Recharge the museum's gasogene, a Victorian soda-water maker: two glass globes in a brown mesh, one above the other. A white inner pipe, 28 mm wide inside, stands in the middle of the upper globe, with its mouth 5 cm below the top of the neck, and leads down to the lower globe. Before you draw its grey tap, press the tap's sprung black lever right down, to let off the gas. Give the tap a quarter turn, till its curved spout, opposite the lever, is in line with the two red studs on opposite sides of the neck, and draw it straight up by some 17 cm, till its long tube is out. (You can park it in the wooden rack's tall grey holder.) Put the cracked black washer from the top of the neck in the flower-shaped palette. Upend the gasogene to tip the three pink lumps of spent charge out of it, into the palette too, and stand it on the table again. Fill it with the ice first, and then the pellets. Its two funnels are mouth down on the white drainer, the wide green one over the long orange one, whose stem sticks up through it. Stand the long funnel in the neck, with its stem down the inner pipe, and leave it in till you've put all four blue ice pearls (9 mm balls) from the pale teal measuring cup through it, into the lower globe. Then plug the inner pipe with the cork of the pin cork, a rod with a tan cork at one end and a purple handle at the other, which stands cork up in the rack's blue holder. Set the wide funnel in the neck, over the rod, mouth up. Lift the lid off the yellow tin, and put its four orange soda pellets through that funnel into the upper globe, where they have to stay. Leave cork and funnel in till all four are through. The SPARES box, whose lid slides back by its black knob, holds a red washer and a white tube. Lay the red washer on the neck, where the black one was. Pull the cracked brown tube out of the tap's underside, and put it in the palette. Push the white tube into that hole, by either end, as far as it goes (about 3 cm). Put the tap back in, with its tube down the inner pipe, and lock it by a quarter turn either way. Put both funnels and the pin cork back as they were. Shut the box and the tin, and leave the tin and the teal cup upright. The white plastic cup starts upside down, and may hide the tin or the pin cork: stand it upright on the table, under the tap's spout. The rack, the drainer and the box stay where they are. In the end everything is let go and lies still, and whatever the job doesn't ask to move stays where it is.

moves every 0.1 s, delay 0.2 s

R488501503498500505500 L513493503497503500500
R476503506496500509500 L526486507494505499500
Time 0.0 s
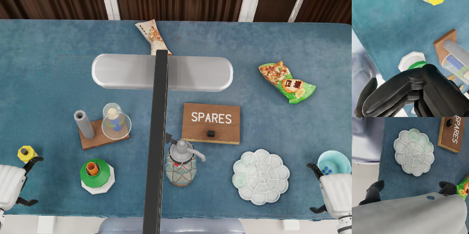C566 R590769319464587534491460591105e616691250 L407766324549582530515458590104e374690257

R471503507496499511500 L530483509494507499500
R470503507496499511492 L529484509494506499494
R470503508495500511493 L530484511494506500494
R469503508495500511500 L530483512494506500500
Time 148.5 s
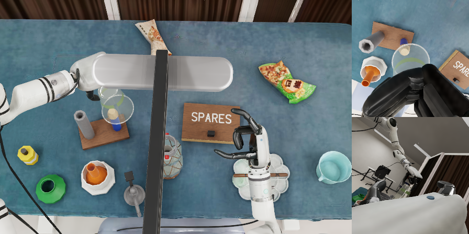C566 R529734346411456513535450579099e582737268 L456737376516599494584490553057e413656302

Re501497506 L526494493494499482490
Re501497507 L526493493493499482490
L524491494493499483490
L522490495493500483490
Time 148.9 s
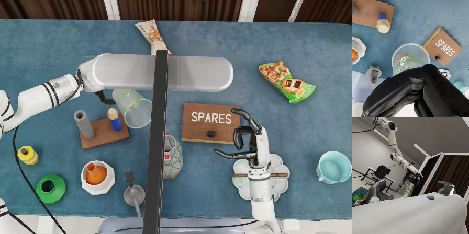C566 R529734346411457513536450579099e582737269 L466735373540591486579474556057e411662304

L519489497494500483490
L517489496493500483490
L516489496492500482490
L515489496493500483490
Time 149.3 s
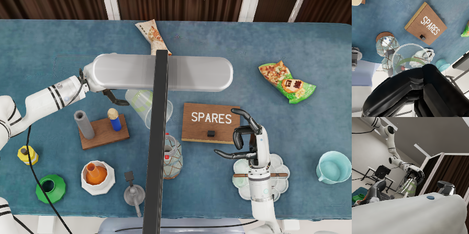C566 R529734346411457513535450579099e582737269 L474730371560576477570462560057e410669305

L515492495493500483490
L515492494493500483490
L516495492492501483490
Re500497506 L518496491491501483490
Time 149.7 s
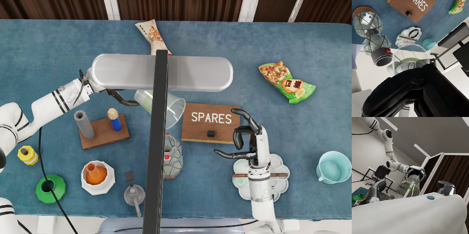C566 R529734346411456513536450579099e582737270 L480726369577556469560454565057e410677306

Re500497507 L520500489491501483490
L521502488491500483490
L522506487492500485490
L521506487492501487490
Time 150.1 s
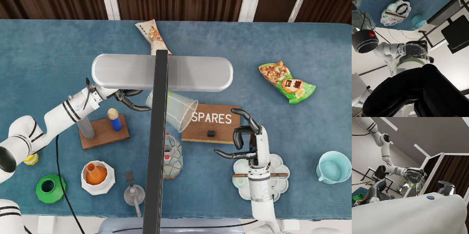C566 R529734346411456512535450579099e582736271 L487725365587533463549449571057e411687307

L517505489494501489490
L513504492496500491490
L511503494496500493490
L510503495496500495490
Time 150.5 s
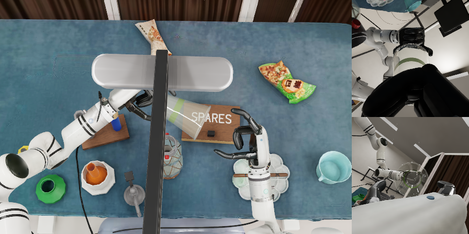C566 R529734346411456513536450579099e582736271 L494727360590514460541449575057e414696306

L508502496497500496490
L506502496498500496490
L505501497498500496490
Re500498506 L505501497498500496490
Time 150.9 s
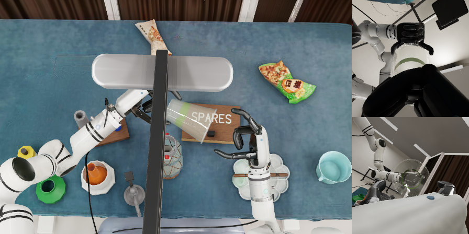C566 R529734346411457513535450579099e582736271 L498728358591506459538450578057e416700306

Re500497506 L506501497498500497490
L505501498498500497490
L503500499
hold
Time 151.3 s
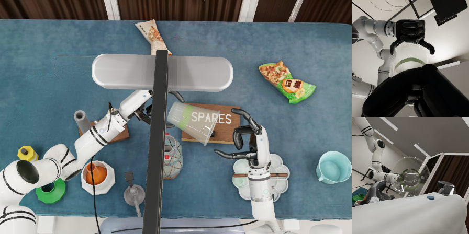C566 R529734346411457512535450579099e582735272 L500729356591501459537450579057e417703305

hold
hold
hold
hold
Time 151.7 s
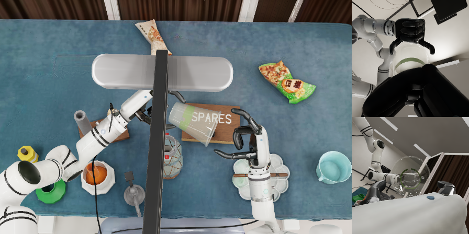C566 R529734346411456513535450579099e582735272 L500729356591500459536451579057e418703305

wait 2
R492498501
R486496502499501501500
R486495501
R490495501
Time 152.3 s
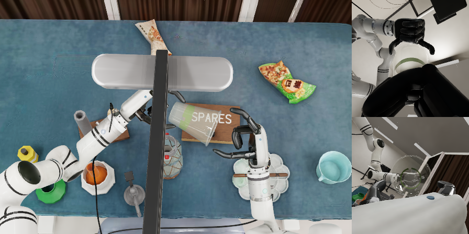C566 R527734346411457513536450579099e582735273 L500729356591500459536451579057e418703305

R491495502
R491496502
R495498501
R496498500
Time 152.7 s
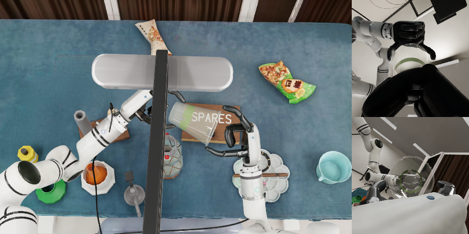C566 R523732347411457514536450579099e581735274 L500729356591500459536451579057e418703305

R495497501
R493497501e497497508
R493497501e497497508
R494497500
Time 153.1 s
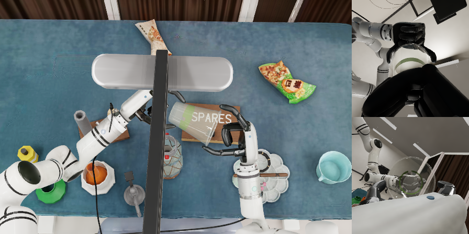C566 R521731347411456514537451579099e580735275 L500729356591500459536451579057e418703305

R498498500500500500471
R500499500500500500471
R500500500500500500486
R500500500500500500486
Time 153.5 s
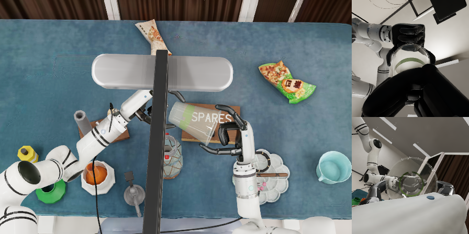C566 R520730347411456514536451579093e579735277 L500729356591500459536450579057e418703305

R500500500500500500486
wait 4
L500500500500500500529
L500500500500500500529
L500500500500500500515
L500500501500500500505
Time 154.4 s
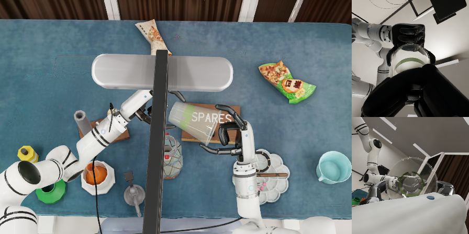C566 R520730347411456514536451579093e579735277 L500729356591500459536450579066e418703305

L500500501
L500500500
hold
L486500506
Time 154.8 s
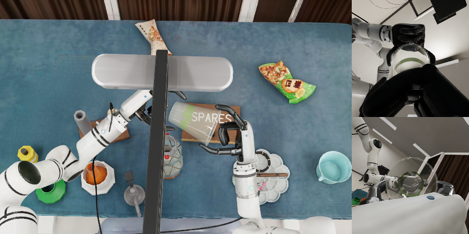C566 R520730347411456514536451579093e579735277 L500729356591500459536450579074e418704305

L472500512
L475501511
R500505504497502493490 L485502506503496508500
R500511507493503485490 L489503504504494514500
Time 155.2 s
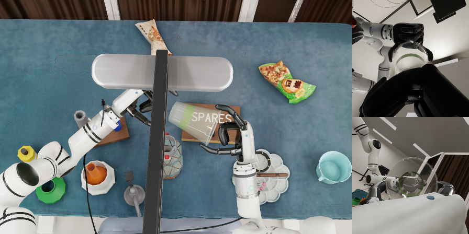C566 R520730347411456514536451579093e580734277 L494729359591499459535451579074e416703305

R502515508492503483490 L485501508504492516500
R503516507492503484490 L485504508504492516500
R503517506491503484490 L486507507503492516500
R504517506491503483490 L486509507503491517500
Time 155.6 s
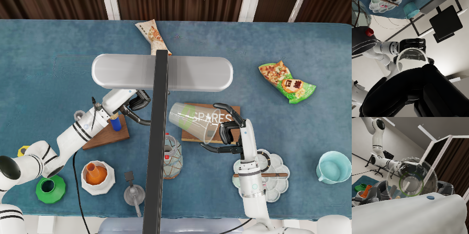C566 R520735350405477521530451582093e587729277 L489731361593520468538452579074e410693305

R504519505490502483490 L486510506502491517495
R505520503490502484490 L486511506501491517495
R506522501490502484490 L485513507501491517494
R506522501490502484490 L484514506501491516495
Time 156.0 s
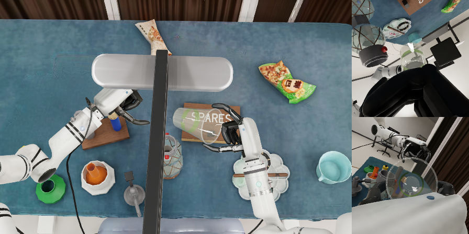C566 R521742352404504526522455587093e595722277 L483736364588544481539458582074e405682304

R505522499490502484490 L483515506500491516494
R504522497490502484490 L483516506500492517500
R502522496489501485490e503483511 L482516507500492517494
R501522495489500485490e500484514 L481516507499491516495
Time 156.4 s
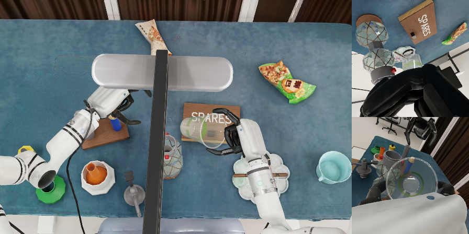C566 R523751352409532527515463592093e600715278 L477743367575566493538465586067e405674303

R499522493490500484490 L480516507499491516493
R497522491489500484490 L480515507499492517500
R494519491489500485490 L479515508498492517494
R493518492490500485490 L479514509498492517495
